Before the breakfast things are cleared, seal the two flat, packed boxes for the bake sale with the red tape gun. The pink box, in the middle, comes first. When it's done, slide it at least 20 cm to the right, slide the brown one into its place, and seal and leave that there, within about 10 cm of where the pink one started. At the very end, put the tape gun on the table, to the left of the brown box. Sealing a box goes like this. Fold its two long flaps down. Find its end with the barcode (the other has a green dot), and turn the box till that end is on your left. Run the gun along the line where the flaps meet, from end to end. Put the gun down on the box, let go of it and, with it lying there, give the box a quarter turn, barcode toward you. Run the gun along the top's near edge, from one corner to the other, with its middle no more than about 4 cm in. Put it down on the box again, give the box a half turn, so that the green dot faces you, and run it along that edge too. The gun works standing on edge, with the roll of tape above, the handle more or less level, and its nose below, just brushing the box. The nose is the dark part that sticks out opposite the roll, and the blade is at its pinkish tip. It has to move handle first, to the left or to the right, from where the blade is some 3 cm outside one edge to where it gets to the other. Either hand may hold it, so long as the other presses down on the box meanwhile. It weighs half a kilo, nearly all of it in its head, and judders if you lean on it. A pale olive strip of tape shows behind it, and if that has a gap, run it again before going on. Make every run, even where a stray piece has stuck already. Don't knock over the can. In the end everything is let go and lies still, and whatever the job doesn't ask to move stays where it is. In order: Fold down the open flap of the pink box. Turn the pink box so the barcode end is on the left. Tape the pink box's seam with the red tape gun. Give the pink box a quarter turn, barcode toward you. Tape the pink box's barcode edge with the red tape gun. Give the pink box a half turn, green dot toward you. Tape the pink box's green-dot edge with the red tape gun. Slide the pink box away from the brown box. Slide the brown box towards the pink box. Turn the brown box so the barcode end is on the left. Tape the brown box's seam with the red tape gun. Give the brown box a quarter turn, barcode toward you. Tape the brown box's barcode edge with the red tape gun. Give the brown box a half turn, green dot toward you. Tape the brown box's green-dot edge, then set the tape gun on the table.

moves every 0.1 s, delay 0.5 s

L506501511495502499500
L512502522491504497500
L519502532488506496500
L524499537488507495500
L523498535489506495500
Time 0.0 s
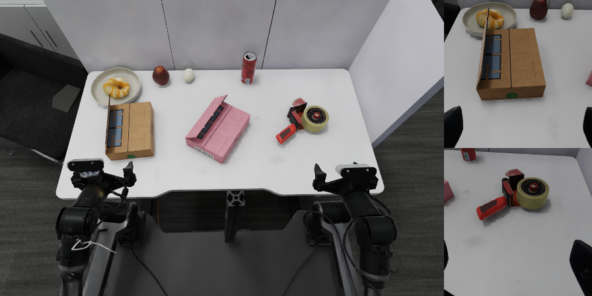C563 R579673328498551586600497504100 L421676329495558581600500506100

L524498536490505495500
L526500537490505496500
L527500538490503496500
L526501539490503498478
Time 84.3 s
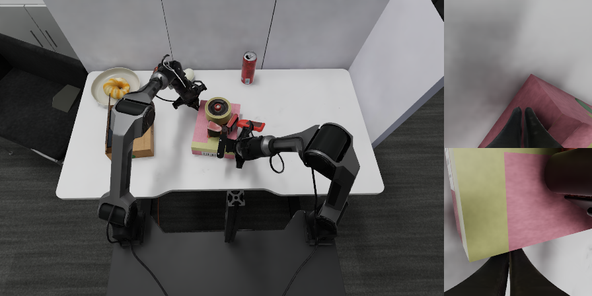C563 R514723368494588548517454587000 L476723414534594499585470544000

R471495495503519503500 L541502498503511484500
R473495496503517503500 L542502493503513484500
R476495496504514502500 L543502487504515486500
R479495497504512502500 L544503482505517487500
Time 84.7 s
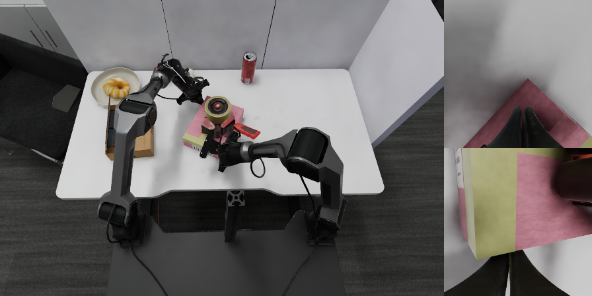C563 R504724365505587549537453580000 L481723420545589503583457536000

R481495498504509502500 L545503477506519488500
R484495499504507502500 L542504474506520490500
R489495500503505501500 L533505476504516493500
R493495501503504500500 L528505476504515495500
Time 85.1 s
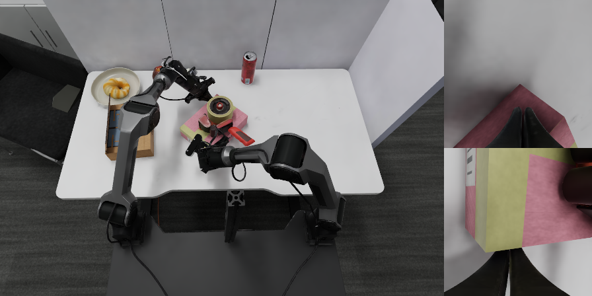C563 R495724363514585551553450569000 L490723424560580504577441526000

R495495501503503500500 L524506477503514497500
R496496501503502500500 L522508477502513497500
R497496502503502499500 L520509477501512498500
R499495503 L516509478499510499500
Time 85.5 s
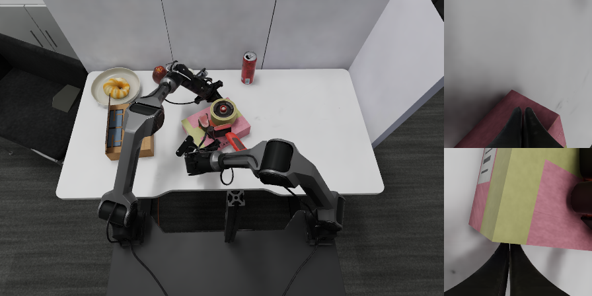C563 R488724361516584553560449562000 L501723421570572501571430507000

R499495504 L515509478499509499500
R499495504503500499500 L515509478499510499500
R499495504 L516510477500510499500
R499495504 L517510476500510500500
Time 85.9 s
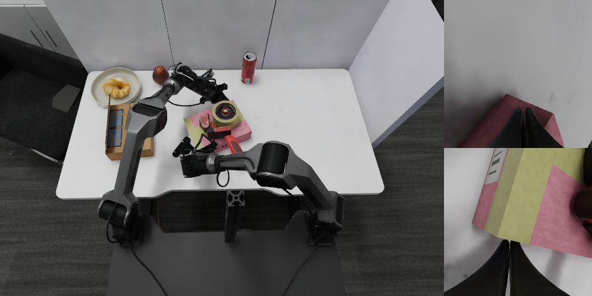C563 R486724360516583554562449560000 L506722420573569499568427494000

R499495504 L515511477499510500500
R500495504 L512511478497508501500
R501495504 L510511480496506501500
R502495504 L508511481496505501500
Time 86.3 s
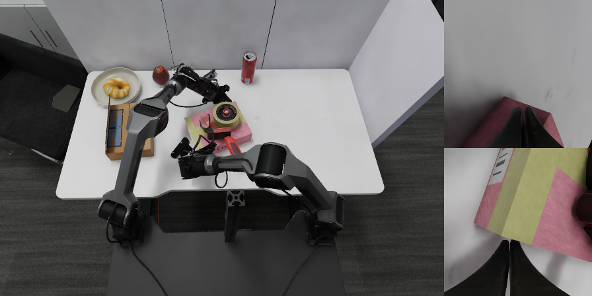C563 R485724360517582555561448559000 L508722418574567498566426487000

R502495504 L508511481496505501500
R502495503 L507511481495505501500
R502495503 L506510483496505501500
R502497503 L504509485496504501500
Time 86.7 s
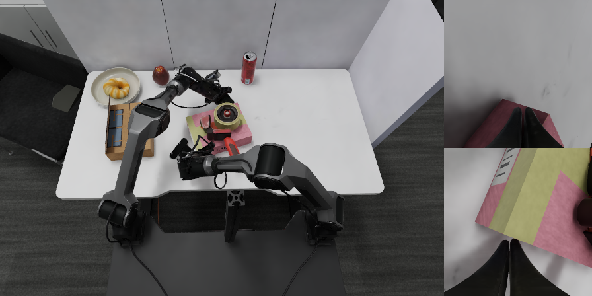C563 R484724359516582555561448560000 L511722417575567498565426482000

R502497503 L502509487496504501500
R502498502 L501508489497503501500
R502499502 L501508489497503502500
R502499502 L501508490497503502500
